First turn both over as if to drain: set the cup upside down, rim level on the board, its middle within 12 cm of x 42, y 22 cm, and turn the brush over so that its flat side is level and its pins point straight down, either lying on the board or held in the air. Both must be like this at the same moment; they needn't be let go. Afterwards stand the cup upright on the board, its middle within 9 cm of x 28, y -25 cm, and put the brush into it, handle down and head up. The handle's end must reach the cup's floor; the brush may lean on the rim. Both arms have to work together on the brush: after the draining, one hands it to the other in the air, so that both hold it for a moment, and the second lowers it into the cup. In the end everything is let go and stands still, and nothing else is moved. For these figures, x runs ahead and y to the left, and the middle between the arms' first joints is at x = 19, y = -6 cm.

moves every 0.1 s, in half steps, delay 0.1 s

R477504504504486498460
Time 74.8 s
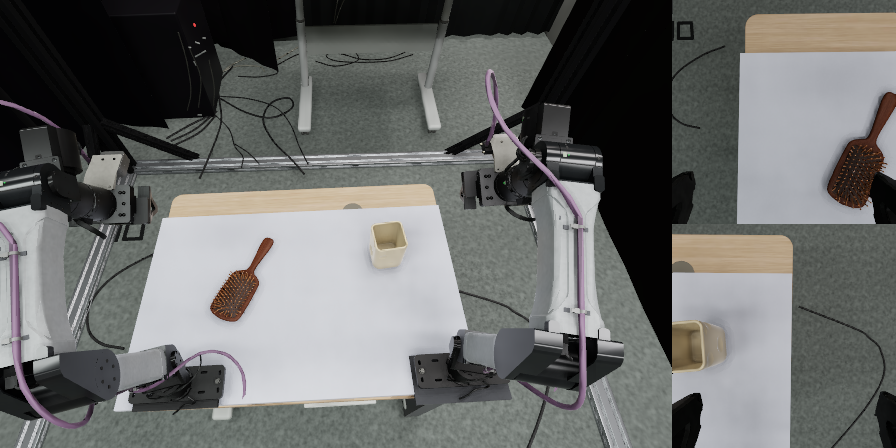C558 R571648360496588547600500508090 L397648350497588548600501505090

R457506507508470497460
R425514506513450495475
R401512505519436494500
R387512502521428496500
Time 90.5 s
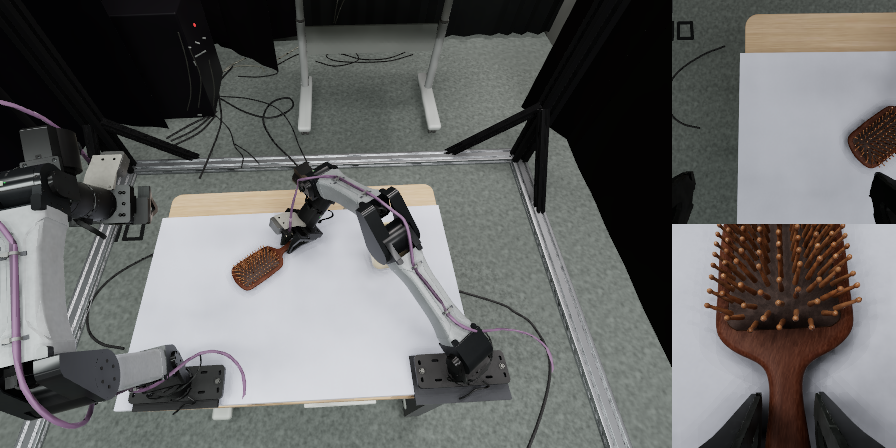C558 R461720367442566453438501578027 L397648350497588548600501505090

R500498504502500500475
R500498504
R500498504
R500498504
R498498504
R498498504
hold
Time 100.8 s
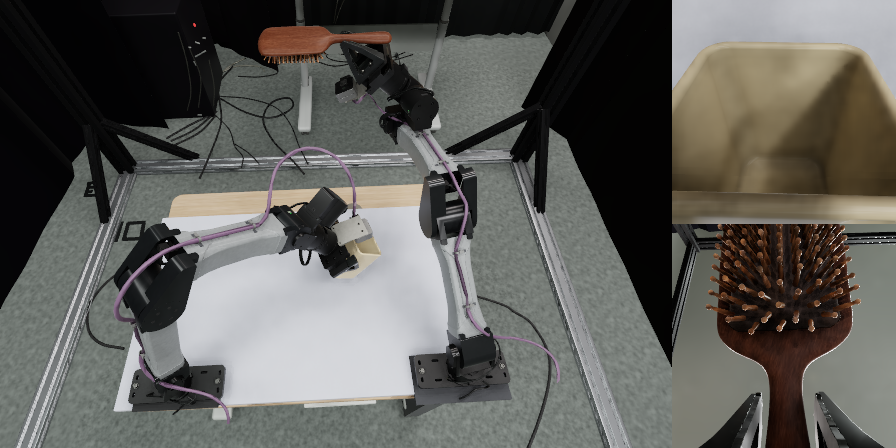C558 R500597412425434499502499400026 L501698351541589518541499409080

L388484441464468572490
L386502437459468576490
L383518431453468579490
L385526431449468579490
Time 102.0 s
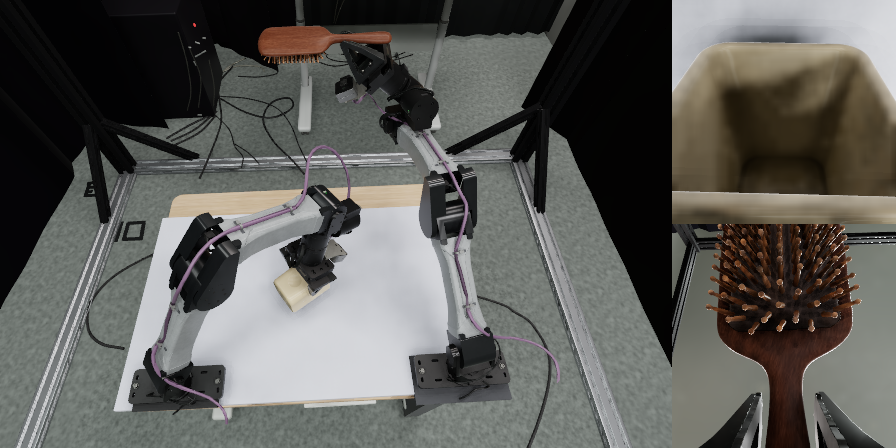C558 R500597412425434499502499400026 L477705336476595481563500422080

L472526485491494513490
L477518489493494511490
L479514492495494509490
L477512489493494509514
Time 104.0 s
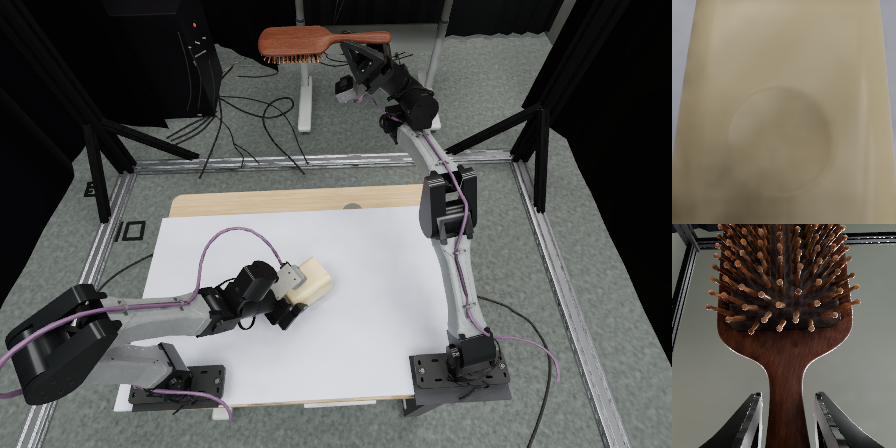C558 R500597412425434499502499400026 L471713332555569548565501424088

L511482511535498454500
L509480509524498466500
L509468511519498474500
L514452516517498476500
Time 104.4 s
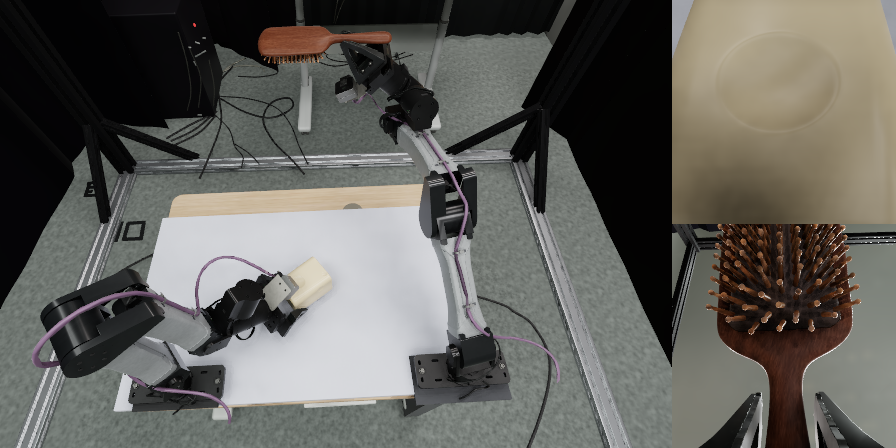C558 R500597412425434499502499400026 L472715333563556555565501424088

L509464511512498481500
L502480504505498489500
L498490500503498492500
L494498497
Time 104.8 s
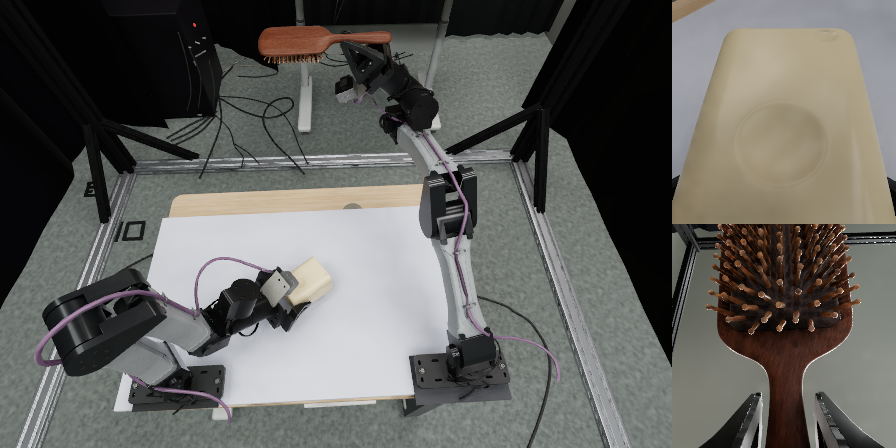C558 R500597412425434499502499400026 L473711334566549557565501424088

L496500498
hold
hold
L498504500
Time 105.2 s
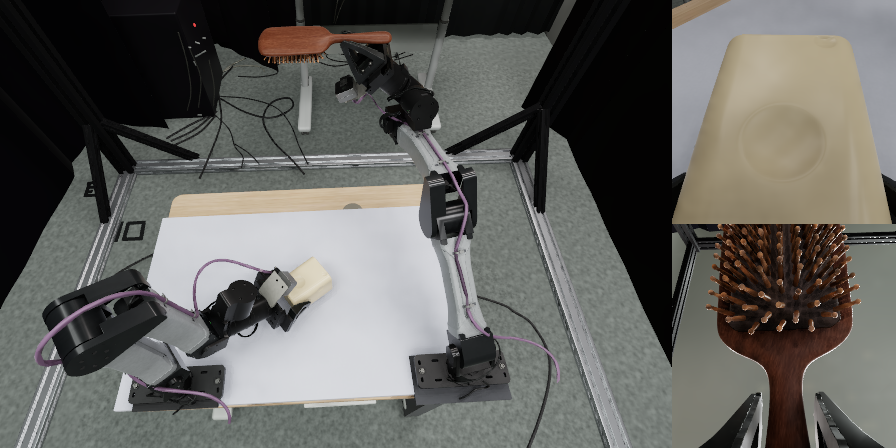C558 R500597412425434499502499400026 L473710334567547558566500425088

L496506500
L498504500
L498504498
hold
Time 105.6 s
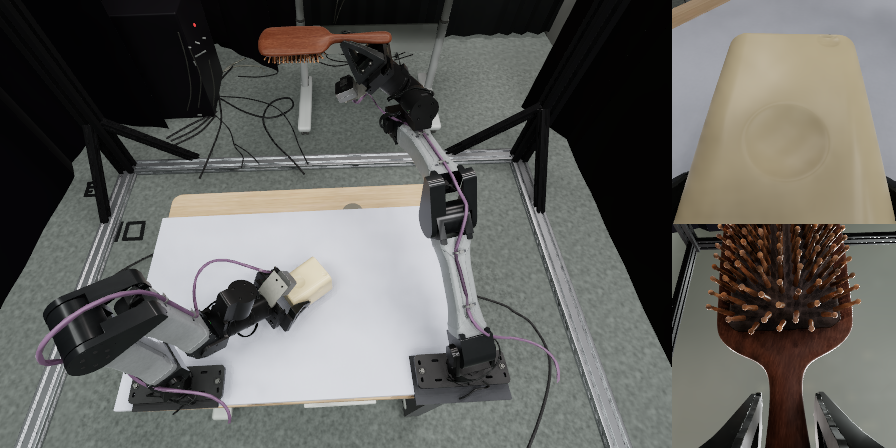C558 R500597412425434499502499400026 L473710334566547558566500425088

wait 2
L500502498500502502477
L500502498500502502477
L498502500500500502486
L498502500500500502486
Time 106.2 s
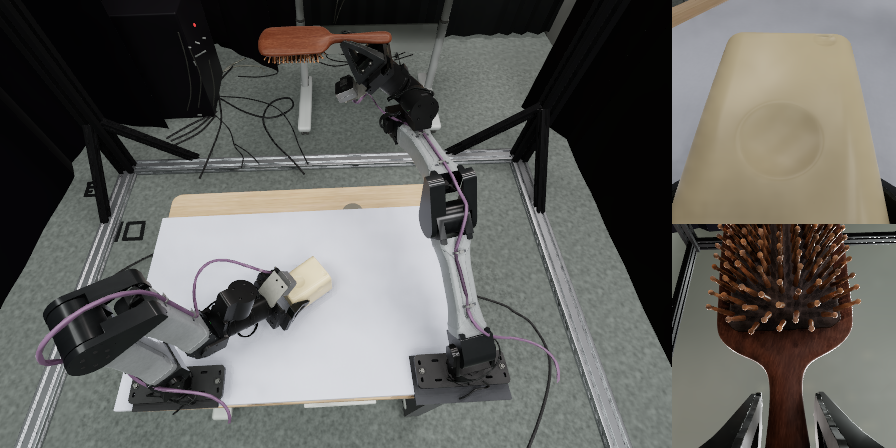C558 R500597412425434499502499400026 L473710334566547558566500425080

L498502500500500502486
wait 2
L494480501496498504490
L488458501493498507490
L470434503482492520490
L463414510475488527490
L453418509464486536490
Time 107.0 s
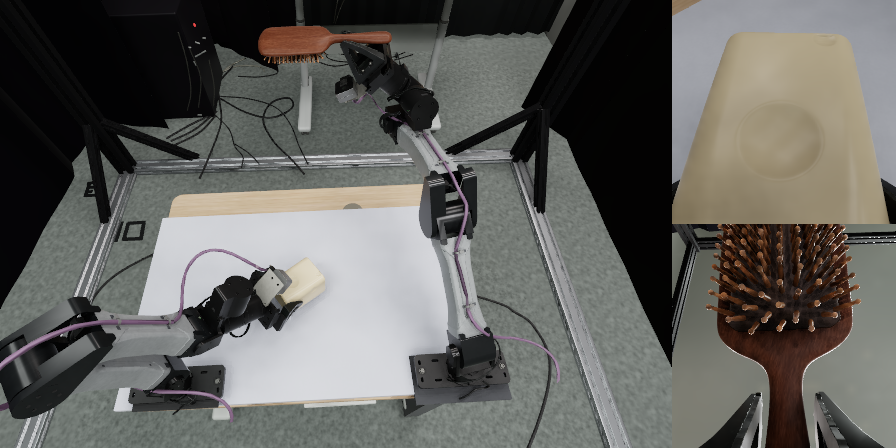C558 R500597412425434499502499400026 L468704333560558556568500427080

L438444497455484545490
L424478481444484552490
L419490469440484554490
L423484469440484550490
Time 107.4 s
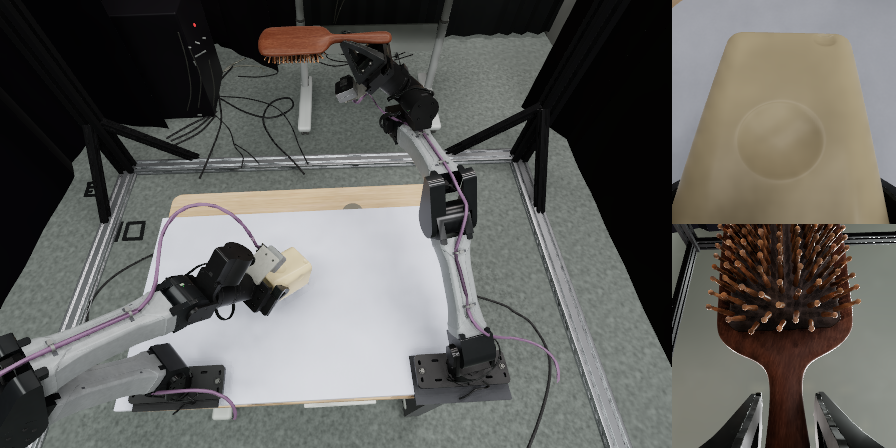C558 R500597412425434499502499400026 L458697333537583542575500434080

L431472472443484546490
L435468471445484542490
L435468469443486540490
L436472463441484540490
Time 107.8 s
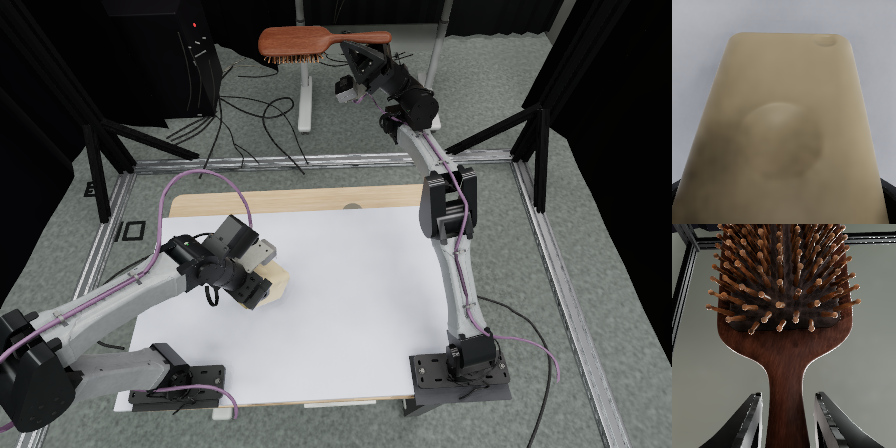C558 R500597412425434499502499400026 L447694330512598517581500441080

L434474456439484542490
L437478453435486539490
L437478449433484539490
L439482449434484537490
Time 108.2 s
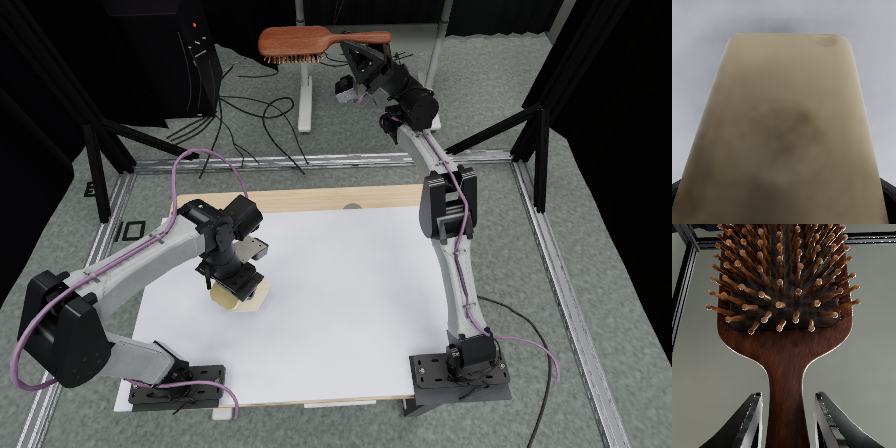C558 R500597412425434499502499400026 L438693327492599487586501449080

L443486447434486535490
L451492450440488532490
L459498453445488528490
L472504463460492518490
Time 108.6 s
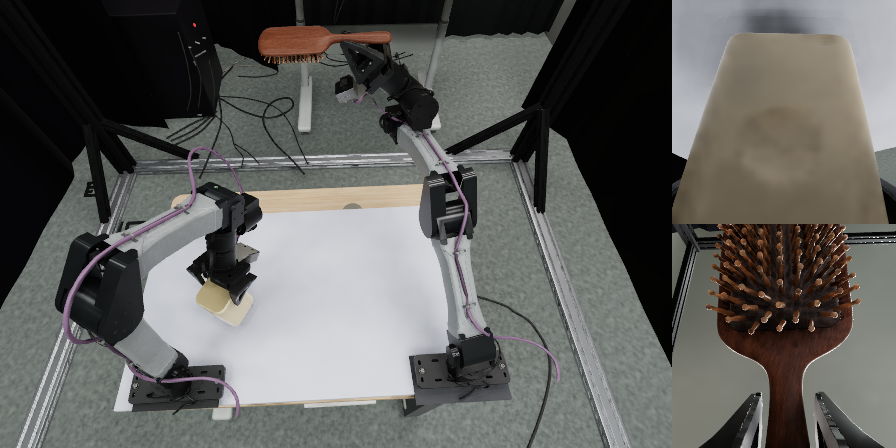C558 R500597412425434499502499400026 L432696323480589460590501456080

L483508472475496511490
L489504477483498506490
L491508475485500506490
L490508477485500506490
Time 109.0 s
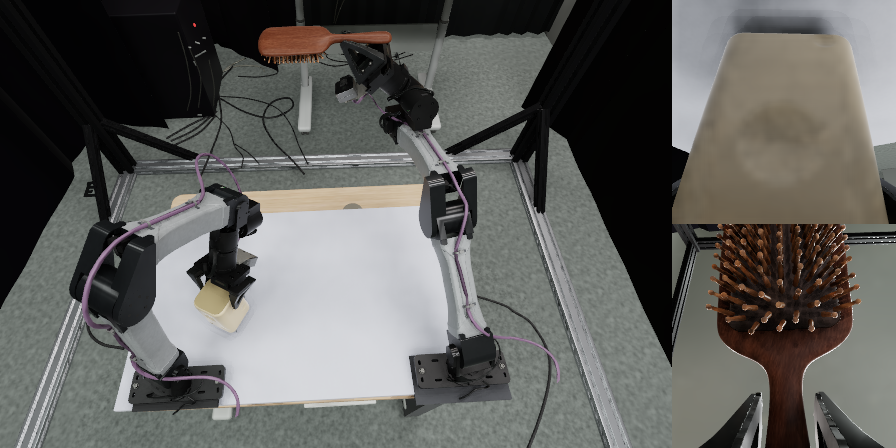C558 R500597412425434499502499400026 L431699323478587456590501457080

L492510479485500506490
L502512498494500501490
L512516515502500498490
L509510509
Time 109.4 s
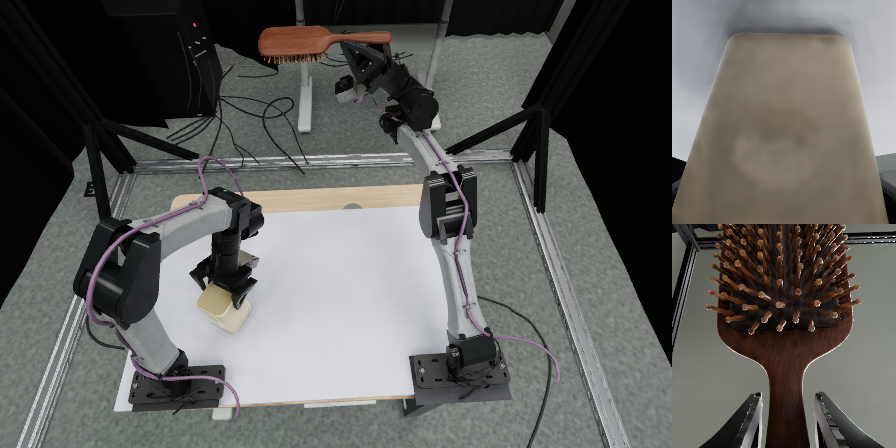C558 R500597412425434499502499400026 L431702324479588457590501457080

L507508507
L507506507
L507506507
L507506507
L507506507
L505506507
L505506507
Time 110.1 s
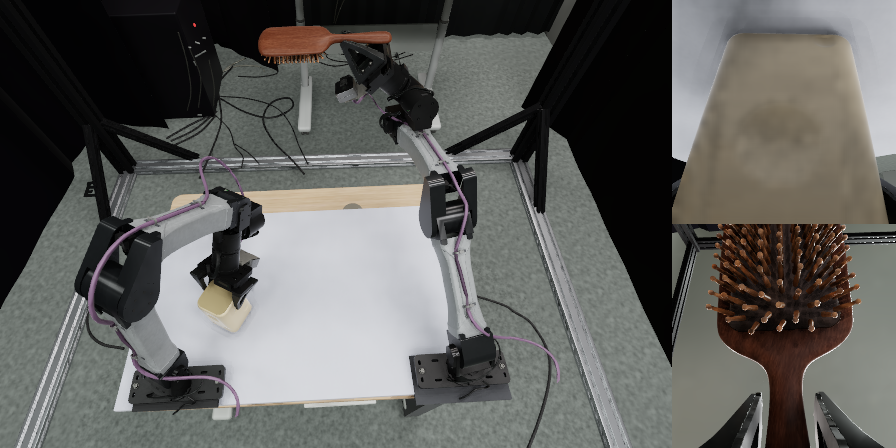C558 R500597412425434499502499400026 L431702324478587456590501457080

L503508506
L503508506
L503508506
L503506506
L503506506
L503508506
L501508506
L502506504
L502506504
L502506504
L502506504
L502506502
L502506502
L502506502
L502506502
L502506502
L502506502
R507498507488496497490 L500478496500502500490
R515496514476492495490 L499450488
R526494519460488494490 L516432500519508490490
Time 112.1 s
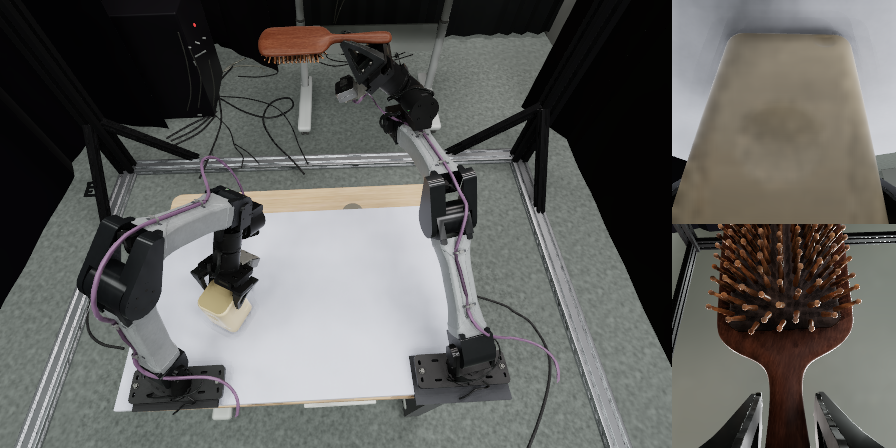C558 R501597413425434500503496400026 L432702325479587457590501457080

R536490520451486491490 L532412504536516480490
R543488515445484492490 L545414507554520470490
R543490509443484492490 L555424514562522463490
R540502504439482491490 L559446517565520461490
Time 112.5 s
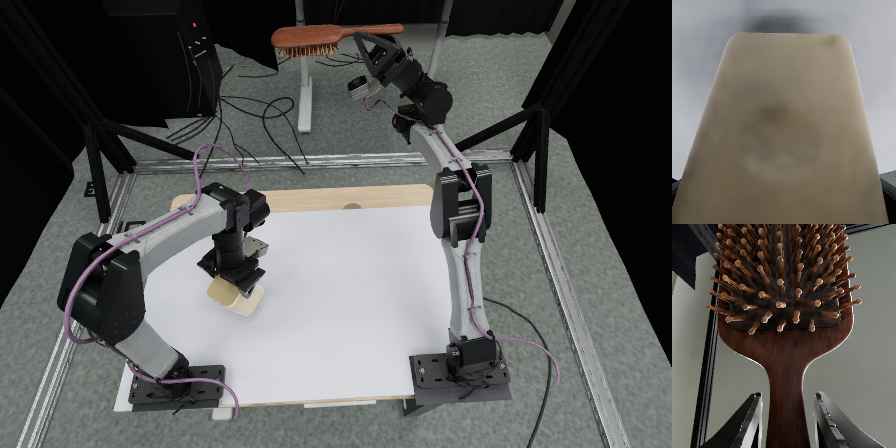C558 R509595416423437513507472404026 L441693331491598485586501449080

R538512502436480493490 L561468515561520460490
R536522498434480495490 L567472515561520456490
R537528494434480495490 L574468522566520451490
R536534488434480497490 L582460527571520443490
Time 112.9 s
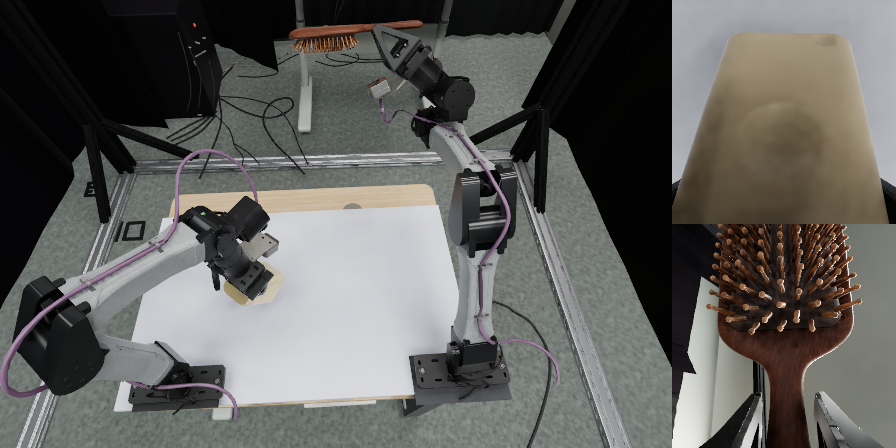C558 R517595416423443528512444418026 L450693331510599513580500439080

R536536482436478499490 L589452530573520438490
R535542474436478501490 L593446530574520434490
R534546470435480503490 L599438531576520428490
R532552465435480505490 L600432527577520424490
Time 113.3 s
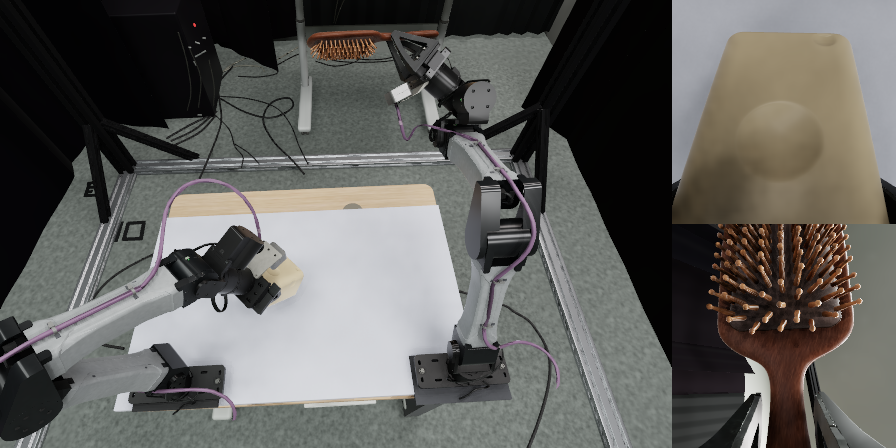C558 R525599413423452541517422440026 L459695331535586537572500431080

R530554461435480507490 L600424523577520420490
R529560457434480511490 L599420519574520418490
R527566455434480511490 L599412515574518414490
R526572451434480513490 L589414514567516419490
